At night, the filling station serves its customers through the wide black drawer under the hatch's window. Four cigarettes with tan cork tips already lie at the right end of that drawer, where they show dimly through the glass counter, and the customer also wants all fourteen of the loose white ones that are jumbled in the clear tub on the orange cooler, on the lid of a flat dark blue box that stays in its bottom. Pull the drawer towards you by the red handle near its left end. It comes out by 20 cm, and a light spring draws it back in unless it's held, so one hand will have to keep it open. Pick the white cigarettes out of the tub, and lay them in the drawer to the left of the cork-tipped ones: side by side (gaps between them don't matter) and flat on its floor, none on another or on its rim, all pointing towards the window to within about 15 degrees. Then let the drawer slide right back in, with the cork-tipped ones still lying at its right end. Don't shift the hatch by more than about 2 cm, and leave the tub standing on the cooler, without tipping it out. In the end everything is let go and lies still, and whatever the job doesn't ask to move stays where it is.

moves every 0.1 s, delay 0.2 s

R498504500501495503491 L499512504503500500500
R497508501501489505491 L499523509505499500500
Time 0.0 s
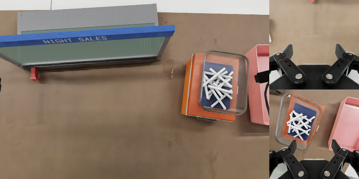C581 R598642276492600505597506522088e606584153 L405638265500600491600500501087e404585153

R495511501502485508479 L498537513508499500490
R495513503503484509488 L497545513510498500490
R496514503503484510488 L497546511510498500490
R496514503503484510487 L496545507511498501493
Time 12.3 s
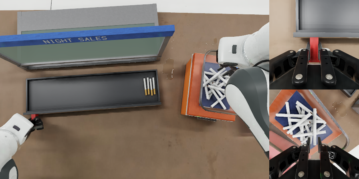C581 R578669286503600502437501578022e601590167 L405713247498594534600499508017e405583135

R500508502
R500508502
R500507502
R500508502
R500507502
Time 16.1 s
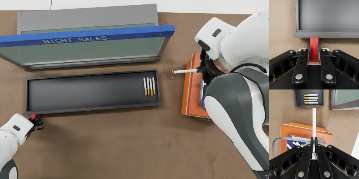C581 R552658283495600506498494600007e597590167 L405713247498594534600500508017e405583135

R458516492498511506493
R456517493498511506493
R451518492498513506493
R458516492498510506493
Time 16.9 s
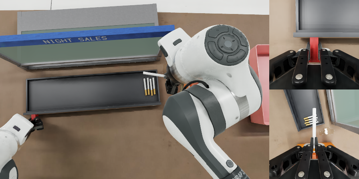C581 R528666280491599507521495598007e592592170 L405713247498594534600500508017e405583135

R460515494498513505493
R459515495499515505493
R457515496499517505493
R452516495499518505493
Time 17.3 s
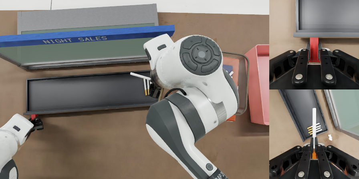C581 R518670278488599508534496594007e589594171 L405713247498594534600500508017e405583135

R450517495499519505493
R453516497499518504493
R453517498500518504493
R452517499500517503493
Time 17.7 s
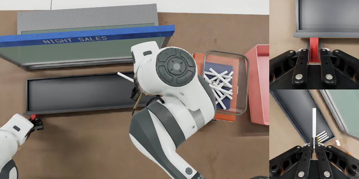C581 R504674275485598510551499586007e585596172 L405713247498594534600500508017e405583135

R452518499500517503493
R451518499500516503493
R450519500500515503493
R450519501500514502493
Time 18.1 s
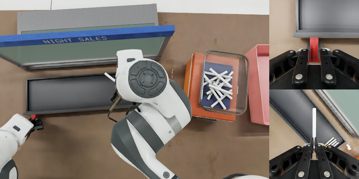C581 R491678273483598512564501577007e580599175 L405713247498594534600500508017e405583135

R461515503500511501493
R461516504501512502493
R460517503501514502493
R455519502501515502493
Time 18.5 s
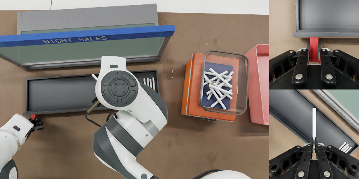C581 R477683271482597514574504567007e573605178 L405713247498594534600500508017e405583135

R462516501501512501493
R460518502501513502493
R459519503501516502493
R457520503502518503493
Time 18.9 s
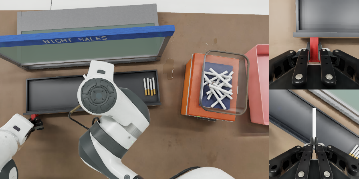C581 R467688270482597516582506556007e567610179 L405713247498594534600500508017e405583135

R454523501502520503493
R452526500502523504493
R462521502502518503493
R467521503502519503493
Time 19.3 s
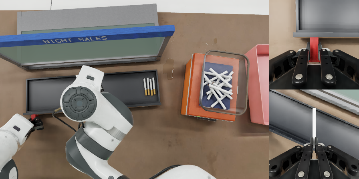C581 R455694268482597519592509539007e560617180 L405713247498594534600500508017e405583134

R470520504502522503493
R476520505502524504493
R479521503502523504493
R483526502502516502493
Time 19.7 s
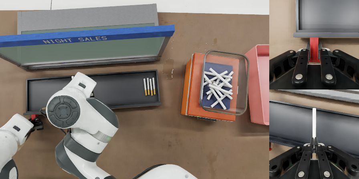C581 R449699268483596522597512521007e554623180 L405713247498594534600500508017e405583134

R487527502503509501493
R490526502503504500493
R492519502503502500493
R494515500
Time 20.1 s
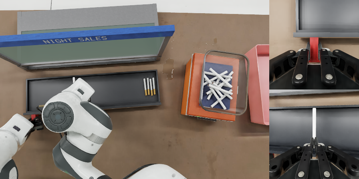C581 R446706268484596524599515508007e551628180 L405713247498594534600500508017e405583134

R494512499
R495511498
R496510498
R496510498
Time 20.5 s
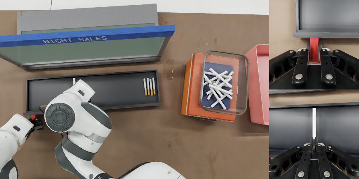C581 R445710268483596524599515508007e550630180 L405713247498594534600500508017e405583134

R497511497
R497512496
R497513496
R498510497
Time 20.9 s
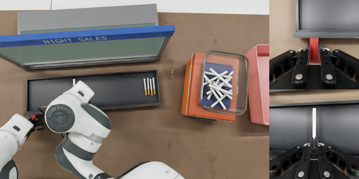C581 R444712268483596524598515508007e550631180 L405713247498594534600500508017e405583134

R499507498
R499505498
R499504498
R499504498
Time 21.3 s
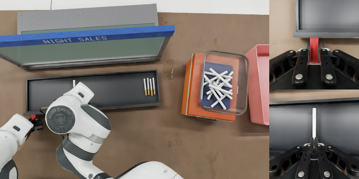C581 R444714267483596524598515508007e549631180 L405713247498594534600500508017e405583134

R499504498
R500503498
R500502499
hold
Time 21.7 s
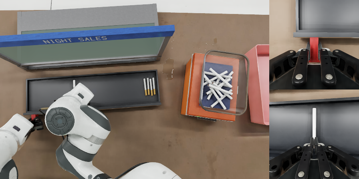C581 R443715267484595526599515508007e549631180 L405713247498594534600500508017e405583134

hold
hold
hold
hold
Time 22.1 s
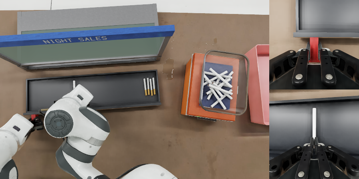C581 R444715267485595527599514508007e548631179 L405713247498594534600500508017e405583134

hold
R500499500499500500514
R500499500499500500507
R500499499499500500507
hold
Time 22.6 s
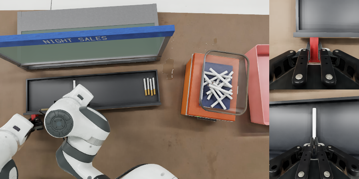C581 R444715267485595527599514507016e548631179 L405713247498594534600500508017e405583134

hold
hold
hold
hold
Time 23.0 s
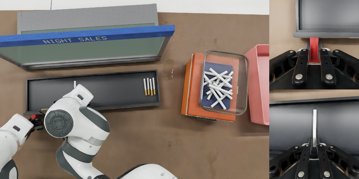C581 R444715267485595527599514507013e548631179 L405713247498594534600500508017e405583134

hold
hold
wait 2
R501489500
R503477500
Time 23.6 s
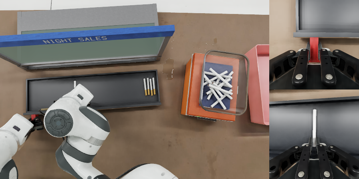C581 R444715267485595526599514507013e548631179 L405713247498594534600500508017e405583134

R515462502501494499500
R526450502502488499500
R545446503502485498500
R560447501502484497500
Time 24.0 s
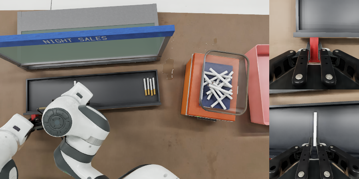C581 R444707269483595527598514511013e551627179 L405713247498594534600500508017e405583134

R571452498501486497500
R575456496501487498500
R576461494501488499500
R575464493500489499500
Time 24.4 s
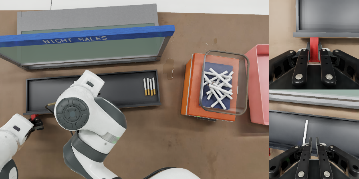C581 R461690273483595527597511524013e562613177 L405713247498594534600500508017e405583134

R567470492500491500500
R558474492500492501500
R551478492500493502500
R536486491499495502500
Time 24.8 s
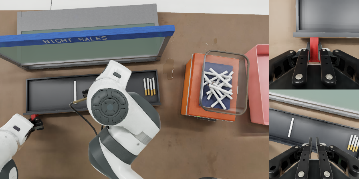C581 R481678275483595527594508532013e574601173 L405713247498594534600500508017e405583134

R535487493499494502500
R536485495500493502500
R541482497500492502500
R535485496500494502500
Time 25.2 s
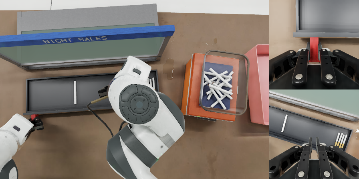C581 R491673276482595527592507538013e581595168 L405713247498594534600500508017e405583134

R537484495500494502500
R539484494500494502500
R544483494499493501500
R537486494499494501500
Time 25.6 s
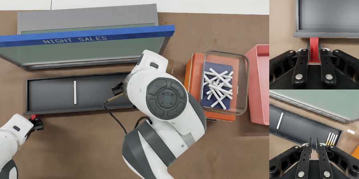C581 R503667278481594527590506544013e586591165 L405713247498594534600500508017e405583134

R539486494499494502505
R540487495500493502505
R546486496500493502505
R539489496500494502500
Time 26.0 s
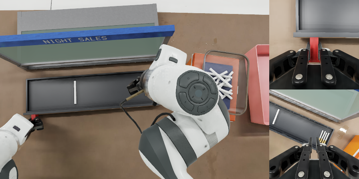C581 R513663279480594526587505549018e591589161 L405713247498594534600500508017e405583134

R541489496500494502500
R542490496500493501500
R547490497500493501500
R538492496500494502500
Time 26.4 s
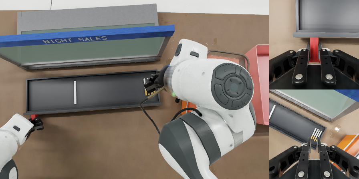C581 R525659280479594525584504555018e594587158 L405713247498594534600500508017e405583134

R540493496500494502500
R541495496500493502500
R547495497500492502500
R538496496500494503500
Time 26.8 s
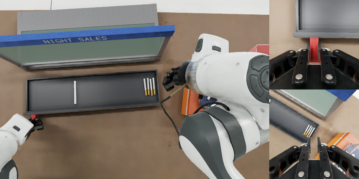C581 R535657282479595525581502559018e597586156 L405713247498594534600500508017e405583134

R540497496501494503500
R541498496501493503500
R545499496501492502500
R537500496500493503500
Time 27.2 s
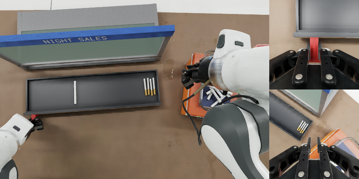C581 R549656284478595524576501565018e600585154 L405713247498594534600500508017e405583134

R538501496501493503500
R536503496501493503500
R536504496501493503500
R533504496501494503500
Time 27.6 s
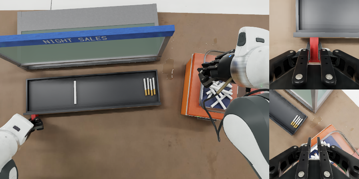C581 R559657285478595523572500569018e602585154 L405713247498594534600500508017e405583134

R524502495501496503500
R519502494501496503500
R515502494501496503500
R514502493500497504500
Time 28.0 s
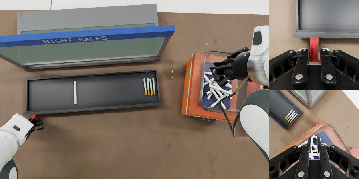C581 R567658286477595523569499573018e603585154 L405713247498594534600500508017e405583134

R514502494500497504500
R513501494500498504500
R512501495501498504500
R511502495501498504500
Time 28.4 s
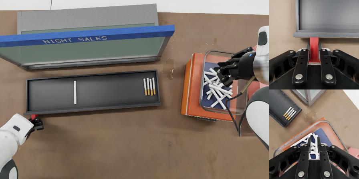C581 R571659286477595522567499574018e604585154 L405713247498594534600500508017e405583134

R511502495501498504500
R508501495501498504500
R505500495501499504500
R503499494501499503500
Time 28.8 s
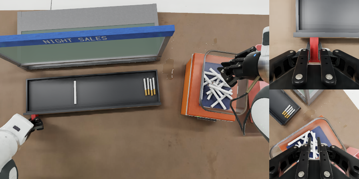C581 R574660286476595522566499575018e604585154 L405713247498594534600500508017e405583134

R502499494501499503500
R502499494501499503500
R502499494501499503500
R502499495501500503500
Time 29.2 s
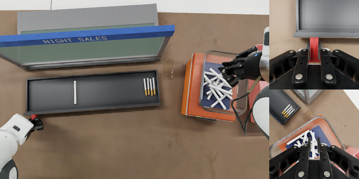C581 R574660286476595521565499576018e605584153 L405713247498594534600500508017e405583134

R502499496
R500499498
hold
R497500501
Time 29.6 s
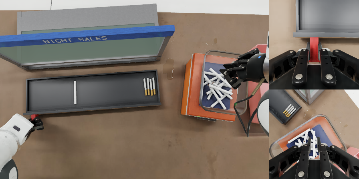C581 R575659285474594522565501576018e605584152 L405713247498594534600500508017e405583134

R497501502
R498501502
R499501502
hold
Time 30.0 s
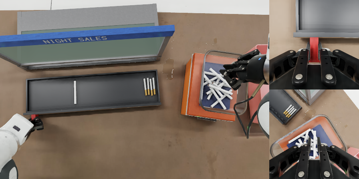C581 R574659285474594522565500576018e605584151 L405713247498594534600500508017e405583134

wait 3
R500511502
R500521502
R500521502
R500525502499499500505
R499524503499499500505
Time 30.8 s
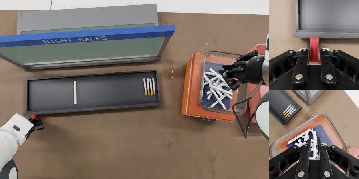C581 R575663284474594523566500575019e605584152 L405713247498594534600500508017e405583134

R499523505500499500505
R499520505
R498517505
R498514505
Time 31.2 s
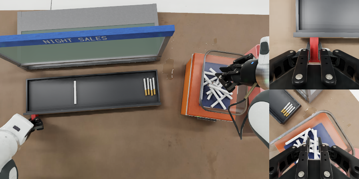C581 R575668284473594522566501575024e605584152 L405713247498594534600500508017e405583134

R497512505
R497512506
R497512506
R496513507
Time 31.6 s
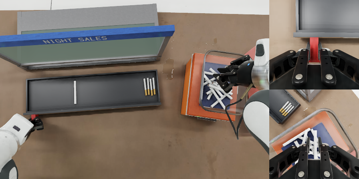C581 R574671284473594523566501575024e604584153 L405713247498594534600500508017e405583134

R497510506
R497508506
R498505505
R498504505
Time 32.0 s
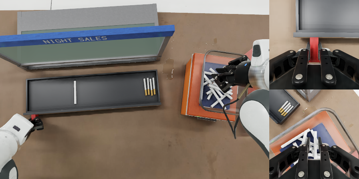C581 R574674285474594523566501575024e604585154 L405713247498594534600500508017e405583134

R498504505
R498504505
R498504504
R498503504
R498501504500500500476
